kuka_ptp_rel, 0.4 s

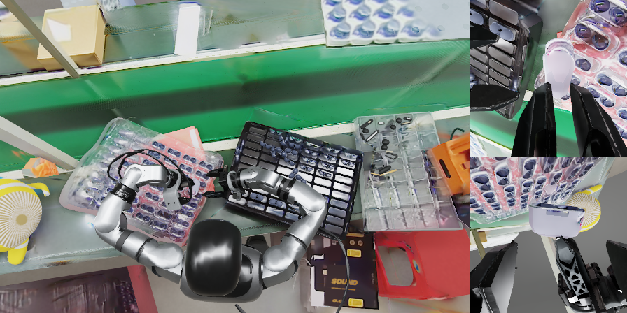R joints -77 -48 74 -7 -94 -22 -24, 246 69 181, -5 89 -46, -94 12 32, 69. L joints -78 81 -65 -1 5 -59 -57, 246 126 178, 6 -42 -91, -4 91 -42, 14. Camera 42 -28 1139, 30 1 -95, 3 -100 0

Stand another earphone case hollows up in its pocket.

R: PTP_REL {A1 -0.17, A2 -0.05, A3 0.06, A4 0.00, A5 0.02, A6 0.05, A7 0.01}
R: GRIP(70.0)
L: PTP_REL {A1 0.37, A2 -0.01, A3 0.35, A4 0.41, A5 -0.10, A6 -0.43, A7 0.08}
L: GRIP(10.1)
